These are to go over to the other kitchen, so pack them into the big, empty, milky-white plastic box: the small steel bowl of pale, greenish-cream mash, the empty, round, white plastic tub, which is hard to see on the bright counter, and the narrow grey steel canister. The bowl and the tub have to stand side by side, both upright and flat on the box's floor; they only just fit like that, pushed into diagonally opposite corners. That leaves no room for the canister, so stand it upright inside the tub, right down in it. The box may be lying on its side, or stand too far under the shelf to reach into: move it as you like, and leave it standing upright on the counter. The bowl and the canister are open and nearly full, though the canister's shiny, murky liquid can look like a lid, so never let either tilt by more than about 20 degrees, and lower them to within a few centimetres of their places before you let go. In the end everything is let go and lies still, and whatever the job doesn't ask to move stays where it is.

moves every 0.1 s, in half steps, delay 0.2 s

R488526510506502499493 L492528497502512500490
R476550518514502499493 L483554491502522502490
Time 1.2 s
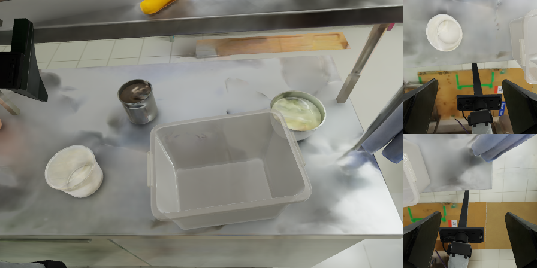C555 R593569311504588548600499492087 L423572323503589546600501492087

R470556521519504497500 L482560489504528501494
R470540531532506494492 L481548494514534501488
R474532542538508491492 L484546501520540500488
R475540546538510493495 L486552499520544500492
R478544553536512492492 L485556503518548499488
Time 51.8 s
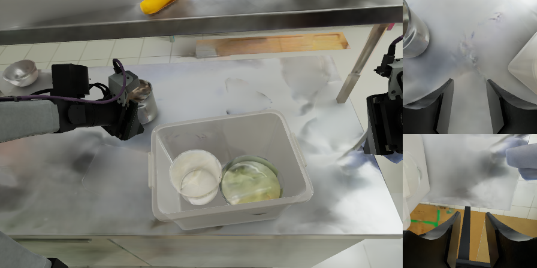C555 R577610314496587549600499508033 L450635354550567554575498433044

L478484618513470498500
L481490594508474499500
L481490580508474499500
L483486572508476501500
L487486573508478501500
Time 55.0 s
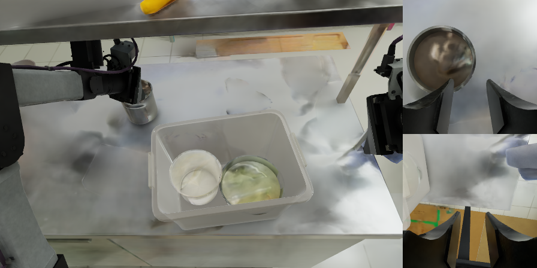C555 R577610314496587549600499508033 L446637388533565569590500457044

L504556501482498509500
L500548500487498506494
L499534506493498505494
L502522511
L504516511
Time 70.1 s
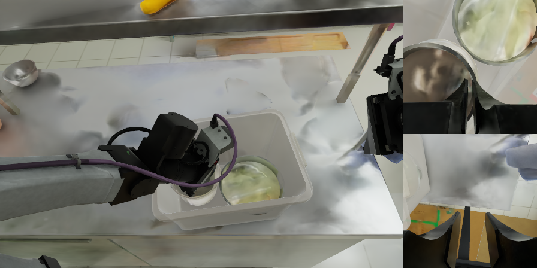C555 R577610314496587549600499508033 L498639314555575537556500417006

L503524496
L503524496
L503524496
L503518494
L503518496
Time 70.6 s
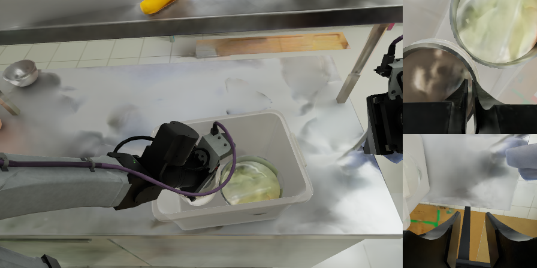C555 R577610314496587549600499508033 L498645314556574538556500417006

L501518496
L501522496
L499518496
L501512496
L501506496
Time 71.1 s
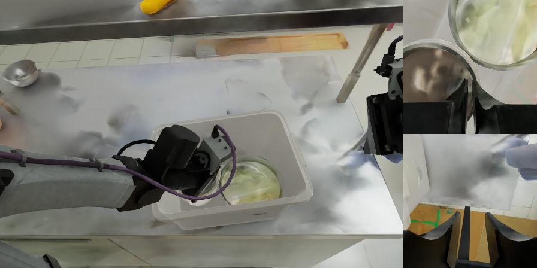C555 R577610314496587549600499508033 L498648314556574538556500417006

L499506494
L499506494
L499506494
L501506496
L500504498
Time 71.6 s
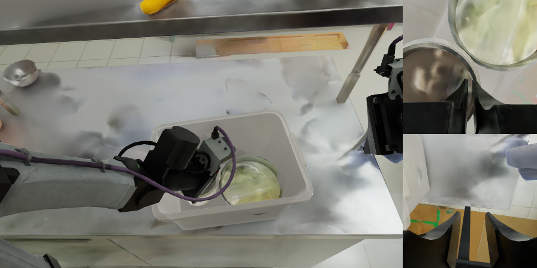C555 R577610314496587549600499508033 L498648314556574538556500417006

L498504498
L498502498
L498502498
hold
L496502499
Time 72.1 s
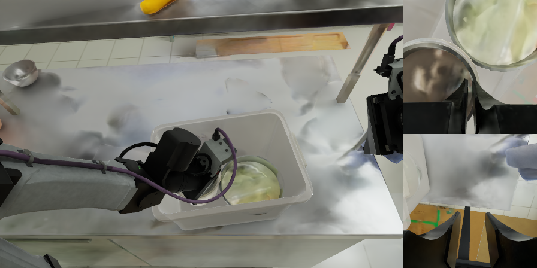C555 R577610314496587549600499508033 L499649314556573538556500417006

L496502499
L496502499
L496502499
L496502499
L496502499
L496502499
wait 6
L498502498498500500519
L498502498498502500519
L498502498498502500515
hold
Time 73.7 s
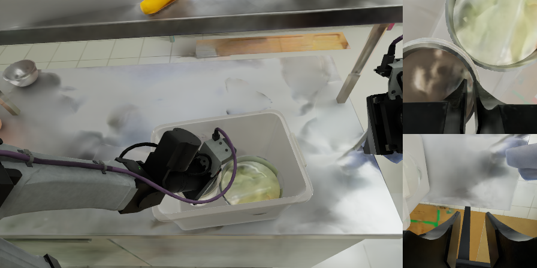C555 R577610314496587549600499508033 L499649313556573538556500417015

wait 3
L498484498
L498466498
L498448498
L500430500
L505396507
L505372507
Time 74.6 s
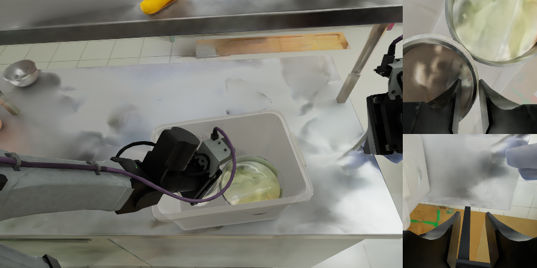C555 R577610314496587549600499508033 L498646313555574538556500417023

L499354504
L492354499
L456400486493494507500
L423444476490488508500
L410478469488484510500
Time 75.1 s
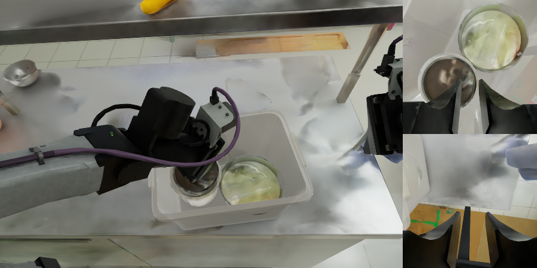C555 R577610314496587549600499508033 L501620316559570541557501418023

L406490471490482508500
L406498471491480506500
L399502473491476506500
L399496475493476505500
L401494476493476503500
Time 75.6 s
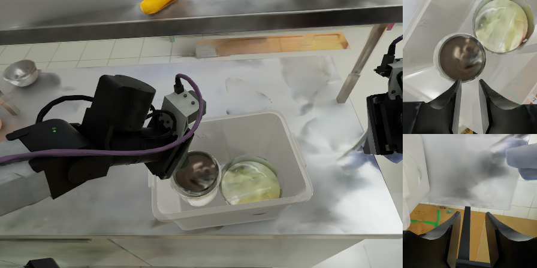C555 R577610314496587549600499508033 L485614314553571546565501424023

L407498475493478503500
L431502475491486502500
L446504474491490502500
L456506474491494502500
L458504474493496503500
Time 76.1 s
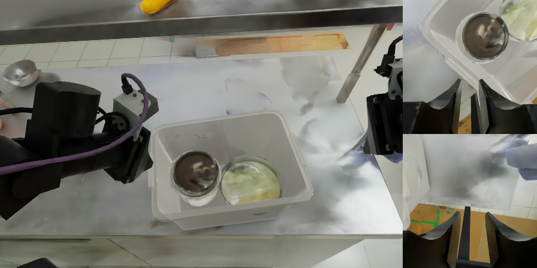C555 R577610314496587549600499508033 L467611313544571555578501437023

L464502475493498503500
L471502478494500501500
L477504480494502501500
L480504478494502501500
L484502479
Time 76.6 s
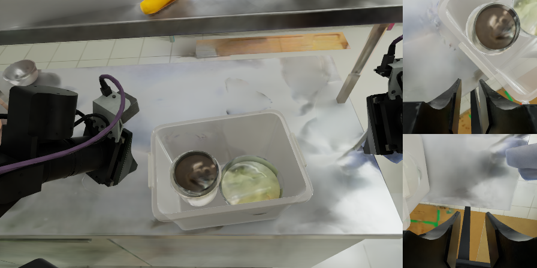C555 R577610314496587549600499508033 L460611311539572557582500443023

L484500479496502501500
L483502481
L489502482
L495504483496504499500
L501504484496506499500
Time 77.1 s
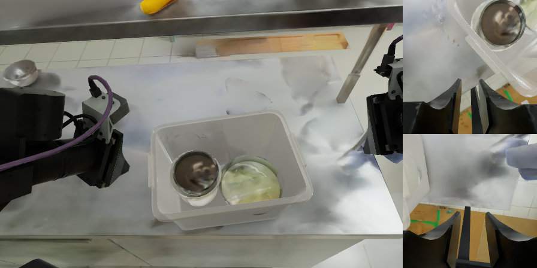C555 R577610314496587549600499508033 L456611310538573557584500445023

L501504484496506499500
L501502486496506499500
L501502486496506499500
L500500488
L501500492
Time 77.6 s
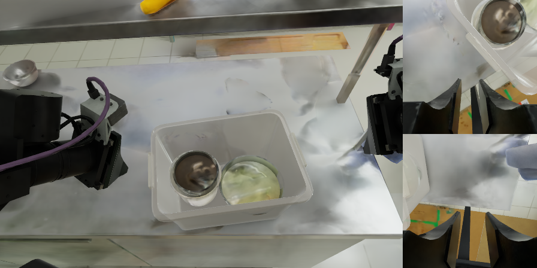C555 R577610314496587549600499508033 L456611310538573557583500445023

L501500496
hold
hold
hold
hold
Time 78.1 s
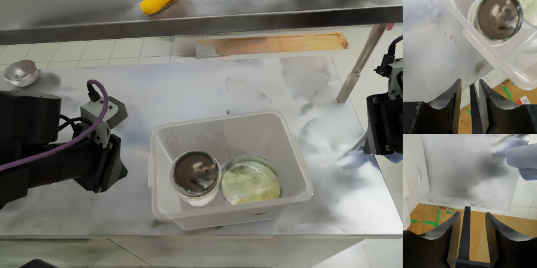C555 R577610314496587549600499508033 L456611308539574555582499443023

hold
hold
hold
hold
hold
